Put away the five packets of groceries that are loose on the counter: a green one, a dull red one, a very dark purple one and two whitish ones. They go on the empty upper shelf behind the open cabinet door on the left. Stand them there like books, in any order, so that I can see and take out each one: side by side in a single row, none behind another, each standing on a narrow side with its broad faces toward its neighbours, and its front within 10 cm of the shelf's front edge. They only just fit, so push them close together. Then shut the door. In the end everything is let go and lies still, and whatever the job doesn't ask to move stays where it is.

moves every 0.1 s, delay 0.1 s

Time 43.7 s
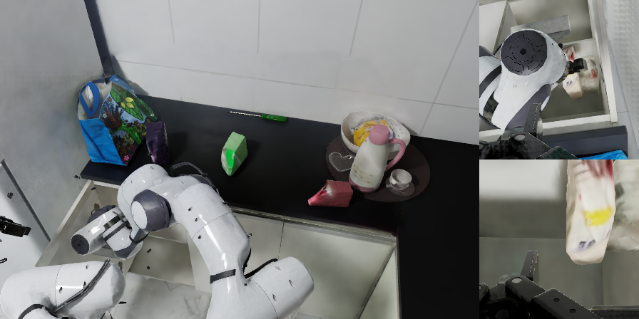C545 R387820487516562577402502519088e456697406 L346726408520588543409501541088e393677275

R522451474501508499500
R526449476501509499500
R533454477501509499500
R538457478500509499500
R545461481500510499500
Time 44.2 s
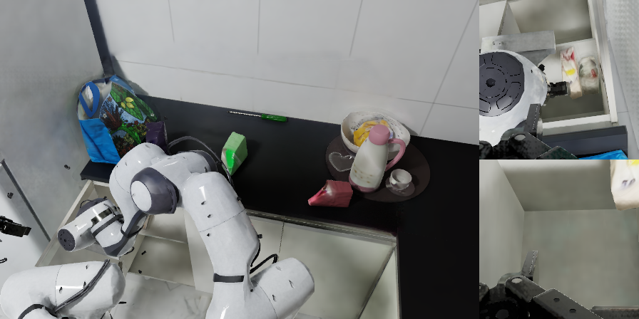C545 R399793472528561574406502533088e461669399 L346726408520588543409501541088e393677275

R548463482501511499500e518458479
R544472486501510499500e515467481
R537480489501508499500
R534485493501508499500
R527490496500506500500
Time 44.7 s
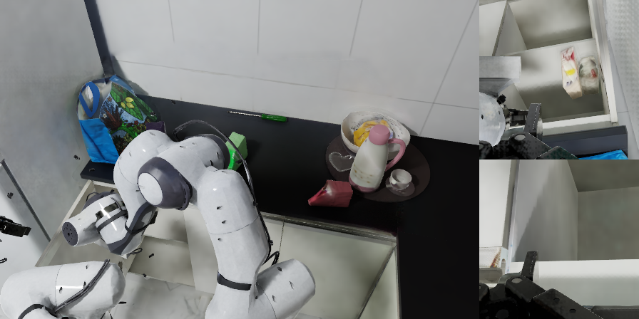C545 R417779464539560570411503546088e469652392 L346726408520588543409501541088e393677275

R526488495500505500500
R531487494500506500500
R538484493501508499500
R527488495500506499500
R525489494500506499500
